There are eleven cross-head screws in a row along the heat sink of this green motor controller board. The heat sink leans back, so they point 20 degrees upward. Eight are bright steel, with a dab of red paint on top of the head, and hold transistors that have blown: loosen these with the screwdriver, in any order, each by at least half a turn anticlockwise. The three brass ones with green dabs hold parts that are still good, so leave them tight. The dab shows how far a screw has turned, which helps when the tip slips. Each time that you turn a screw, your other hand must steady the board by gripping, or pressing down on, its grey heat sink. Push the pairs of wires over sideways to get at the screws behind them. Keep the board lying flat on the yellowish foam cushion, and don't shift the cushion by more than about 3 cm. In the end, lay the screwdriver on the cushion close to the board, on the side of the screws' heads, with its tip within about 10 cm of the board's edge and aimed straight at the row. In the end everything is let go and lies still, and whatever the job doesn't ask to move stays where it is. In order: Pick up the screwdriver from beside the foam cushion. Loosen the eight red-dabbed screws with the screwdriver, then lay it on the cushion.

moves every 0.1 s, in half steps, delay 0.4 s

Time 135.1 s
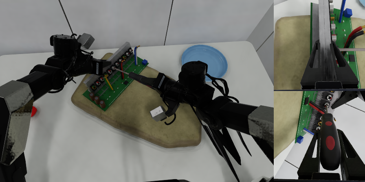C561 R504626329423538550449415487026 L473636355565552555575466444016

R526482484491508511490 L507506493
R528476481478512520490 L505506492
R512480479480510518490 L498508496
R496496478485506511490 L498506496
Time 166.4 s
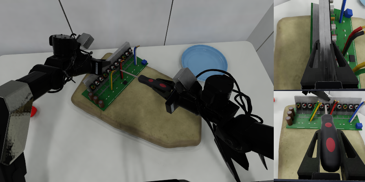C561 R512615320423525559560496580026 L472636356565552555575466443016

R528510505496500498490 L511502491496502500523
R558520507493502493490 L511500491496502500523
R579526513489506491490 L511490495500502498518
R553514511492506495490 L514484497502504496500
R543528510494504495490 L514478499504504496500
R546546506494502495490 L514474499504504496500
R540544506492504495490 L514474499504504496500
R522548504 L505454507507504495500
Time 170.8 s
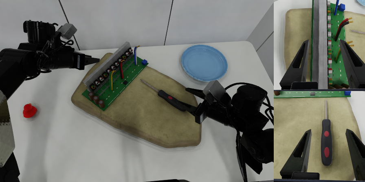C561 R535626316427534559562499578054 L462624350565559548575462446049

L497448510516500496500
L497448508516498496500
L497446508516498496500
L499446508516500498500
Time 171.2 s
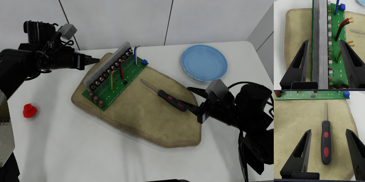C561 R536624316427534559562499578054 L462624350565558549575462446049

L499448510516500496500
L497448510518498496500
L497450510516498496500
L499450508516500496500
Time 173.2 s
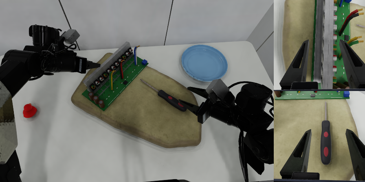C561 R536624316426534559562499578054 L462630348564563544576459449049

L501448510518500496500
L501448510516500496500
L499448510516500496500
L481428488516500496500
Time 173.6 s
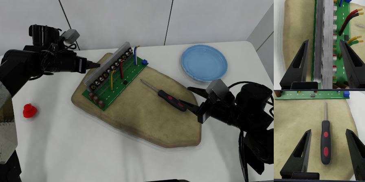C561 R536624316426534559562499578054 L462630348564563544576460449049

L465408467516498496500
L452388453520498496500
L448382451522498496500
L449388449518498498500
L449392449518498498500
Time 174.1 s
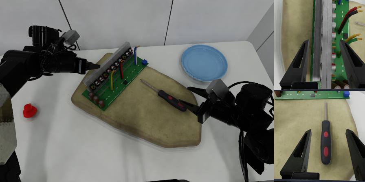C561 R536624316426534559562499578054 L462630347564563543575459448049

L468412473520498498500
L484432495520496498500
L495448506518498498500
L497454506518500498500
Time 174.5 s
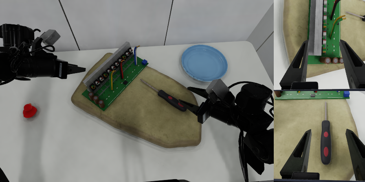C561 R536624316426534559562499578054 L452619335564564543575458449049

L497454506518500498500
L497456506516500498500
L499456506516500498500
L499456506518500498500
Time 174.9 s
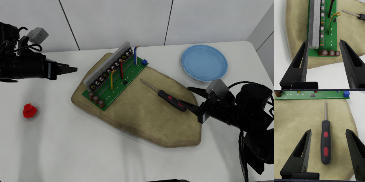C561 R536624316426534559562499578054 L449614332564563545576459449049

L499456508518500498500
L497456508516498500500
L497456508516498500500
L497454508518500498500
L497456508518500498500
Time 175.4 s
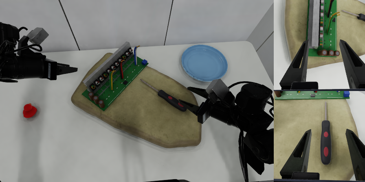C561 R536624316426534559562499578054 L449614332564562544575459449049

L497458508516498498500
L499456506516500498500
L500500500500500500500
hold
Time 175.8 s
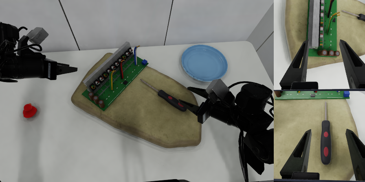C561 R536624316426534559562499578054 L449614332564562544575459449049

L500488504
L499468508514500499500
L499462508516500500500
L499460508516500498500
L499460508516500498500
L499460508516500500500
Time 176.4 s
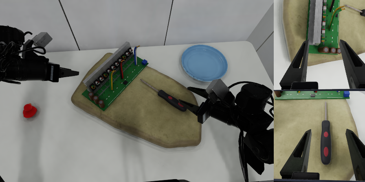C561 R536624316426534559562499578054 L449619332564565540575456452049

L499458508516500500500
L499458508516500498500
L499458510518500498500
L499458510518500498500
L499458510518500500500
L499458510518500500500
L499458508516500498500
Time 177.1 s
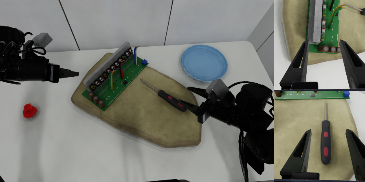C561 R536624316426534559562499578054 L449619331564566539575455452049

L499458508516500498500
L499458510518498498500
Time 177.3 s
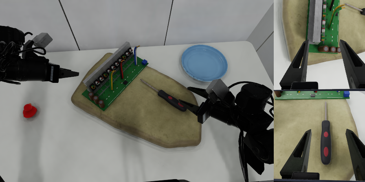C561 R536624316426534559562499578054 L449619331564566539575456452049

done
